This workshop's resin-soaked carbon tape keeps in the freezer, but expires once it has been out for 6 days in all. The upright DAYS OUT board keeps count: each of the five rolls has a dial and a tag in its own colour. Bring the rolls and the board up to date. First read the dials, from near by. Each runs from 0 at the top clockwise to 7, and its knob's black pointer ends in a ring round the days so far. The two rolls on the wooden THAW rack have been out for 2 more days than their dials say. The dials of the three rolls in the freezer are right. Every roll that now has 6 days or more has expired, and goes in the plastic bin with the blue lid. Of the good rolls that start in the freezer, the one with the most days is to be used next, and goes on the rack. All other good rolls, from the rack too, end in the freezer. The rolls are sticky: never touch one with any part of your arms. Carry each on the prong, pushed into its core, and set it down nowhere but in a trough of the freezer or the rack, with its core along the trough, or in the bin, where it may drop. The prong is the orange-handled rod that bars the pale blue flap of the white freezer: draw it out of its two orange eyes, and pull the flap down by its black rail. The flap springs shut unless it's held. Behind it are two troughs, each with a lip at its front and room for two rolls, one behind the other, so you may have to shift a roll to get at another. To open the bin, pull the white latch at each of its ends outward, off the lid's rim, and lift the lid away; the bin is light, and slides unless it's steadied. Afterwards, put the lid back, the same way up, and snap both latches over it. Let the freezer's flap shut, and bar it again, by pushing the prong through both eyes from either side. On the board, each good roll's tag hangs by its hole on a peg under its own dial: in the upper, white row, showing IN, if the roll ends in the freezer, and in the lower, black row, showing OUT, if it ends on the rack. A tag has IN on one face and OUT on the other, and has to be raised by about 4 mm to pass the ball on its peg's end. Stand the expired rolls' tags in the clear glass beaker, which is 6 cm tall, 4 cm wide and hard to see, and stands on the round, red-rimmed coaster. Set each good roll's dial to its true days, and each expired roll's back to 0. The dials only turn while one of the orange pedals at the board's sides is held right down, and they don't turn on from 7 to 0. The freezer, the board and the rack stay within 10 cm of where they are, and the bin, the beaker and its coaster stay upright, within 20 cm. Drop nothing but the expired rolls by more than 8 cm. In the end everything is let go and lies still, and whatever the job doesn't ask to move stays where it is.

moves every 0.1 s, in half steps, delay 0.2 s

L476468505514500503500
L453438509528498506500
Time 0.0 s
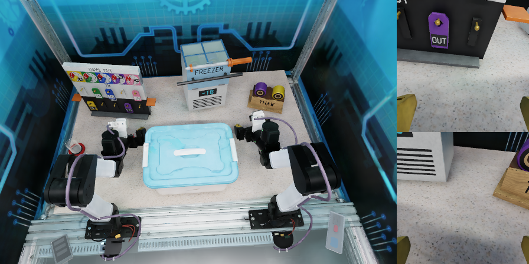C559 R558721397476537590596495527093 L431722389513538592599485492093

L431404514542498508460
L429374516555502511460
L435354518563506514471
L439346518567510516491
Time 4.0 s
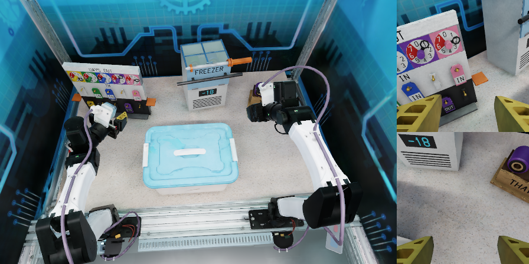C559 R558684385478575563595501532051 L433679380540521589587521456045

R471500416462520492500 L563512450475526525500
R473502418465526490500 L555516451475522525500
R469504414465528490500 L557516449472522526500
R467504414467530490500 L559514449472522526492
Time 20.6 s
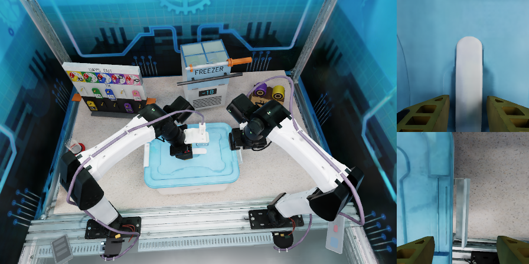C559 R542686348493596528599503517050 L496695347538592503508500400031

R448472501532450530500 L496452500498498502519
R446470501534450532500 L492430500500496500519
R442466501534448534500 L476428495500480500511
R442462501536448534500 L461442490496464502500
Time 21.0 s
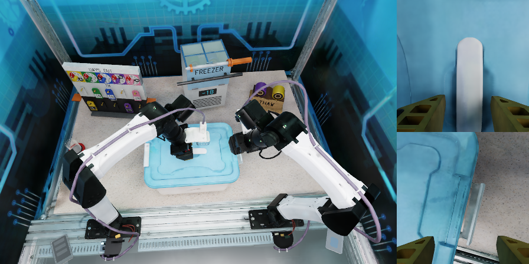C559 R539682347477590538593508536050 L497692348537593502508499400049

R440456501538448536500 L445458485494450506500
R440456501540448536500 L437452486496442504500
R438454500540446534500 L433450484500438504500
R438452502540446534500 L429456486498436504500
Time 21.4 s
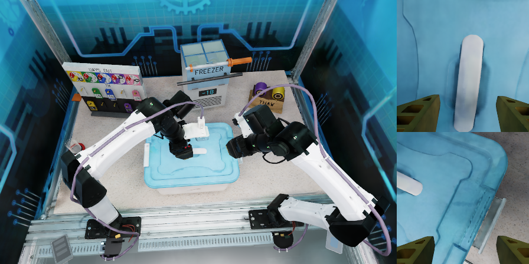C559 R534679345458581541582513556050 L493687347535594505524496403049

R432458504536442528487 L429462488496436506500
R426464504533438522487 L428466490496434506500
R420476503525438510493 L426468492496434506500
R418492505520438499500 L424468492498432506500
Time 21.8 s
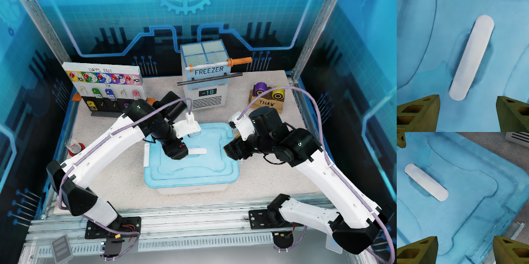C559 R527676345442572539565512575038 L486684344531594511548494413049

R416494505517440491500 L424474492498432506500
R416494503515440489500 L422478493498432506500
R422494497513442487500 L422486495498432506500
R432502494509444482500 L424490498500432506500
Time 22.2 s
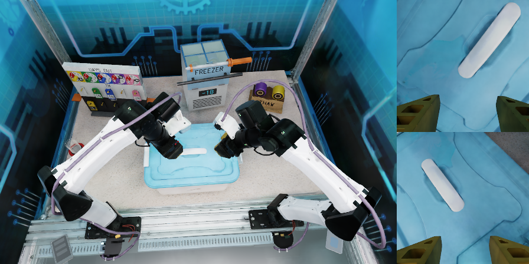C559 R517679347441577525546506589038 L479682343525596515571493430049

R434510490505446478500 L424494498500434506500
R438516490501446476500 L426496500500434506500
R442520491502448474500 L424496502502434506500
R448524491502450472500 L426496500502434508500
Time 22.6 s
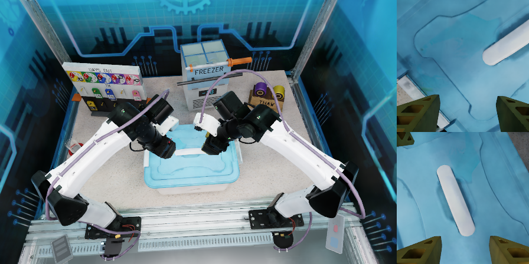C559 R506681348447584512524500597038 L471684343517597518588493454049

R457524489502454474500 L426494498502434508500
R465524490499458476500 L426494498502434506500
R480532491499468484500 L432494498502442506500
R492538492499478490500 L440494497504450506500
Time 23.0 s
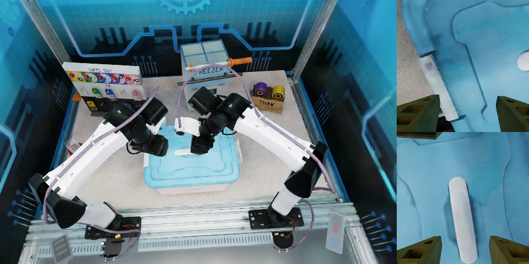C559 R497684348459591502503499600038 L464687344509598518598495481049

R499538490500484496500 L450490495504460506500
R499534490498488498500 L458488494506472504500
R494524492500490500500 L462490494506480504500
R490510497502490504500 L466494492506484504500
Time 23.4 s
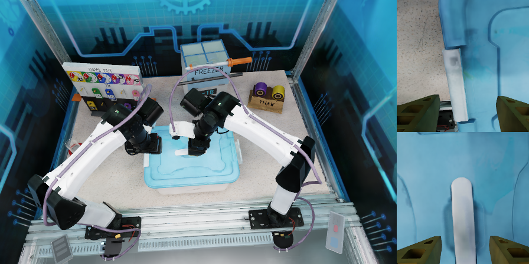C559 R497689347465594499496500600038 L460689345504598518600496499049

R488508497502492506500 L470496494508486504500
R488506497502492506500 L474498498510488503500
R488506497500492506500 L478496503512488501500
R488504497500494506500 L480494507512490501500
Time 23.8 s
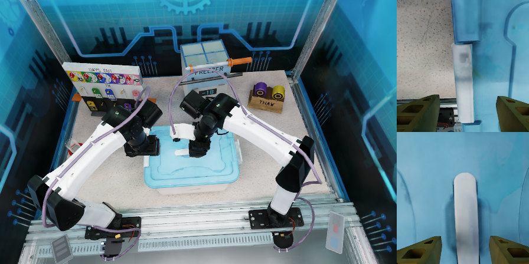C559 R498690347465594498495500600038 L457692342501599515600499502049

R488500497500496506500 L483488511514490499500
R490500495500496506500 L483484513514490499500
R494496496 L483480513514490499500
R496496496 L483478511514492499500
